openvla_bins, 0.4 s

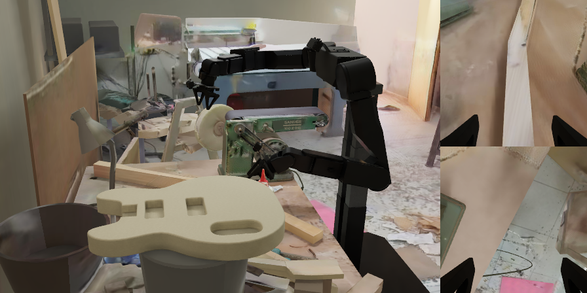R -72 -182 2060, -19 94 29, -59 -34 73, 69. L 109 114 1762, -84 44 32, 17 -34 92, 61. Camera 803, 0 -94 -34

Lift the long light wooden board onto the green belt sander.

124 130 122 128 98 120 179 124 143 136 128 128 129 158
